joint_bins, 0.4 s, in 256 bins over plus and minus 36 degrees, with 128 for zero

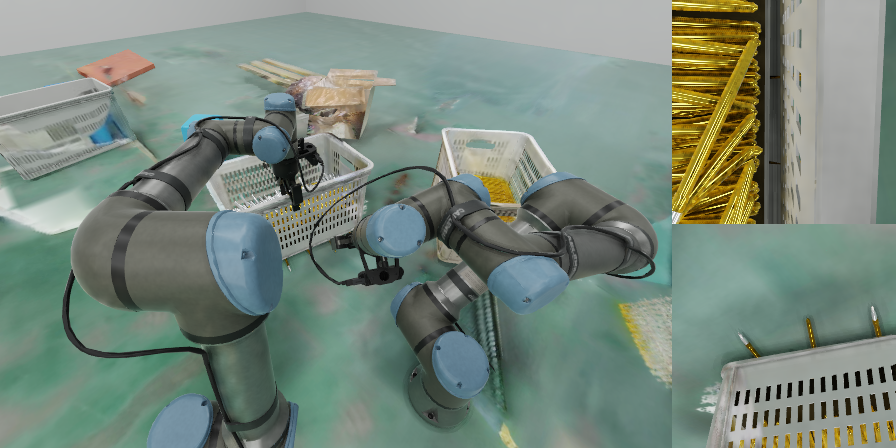R joints 10 -39 -123 -120 50 -76, 282 -130 326, 65 -4 -76, 1 100 -5, 87. L joints -103 -103 -83 -84 92 58, 538 20 269, 1 0 -100, -95 -31 -1, 88. Camera -183 33 840, 71 -16 -68, -21 -98 0

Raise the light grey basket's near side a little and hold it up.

128 128 128 128 128 128 211 128 128 129 127 128 130 172
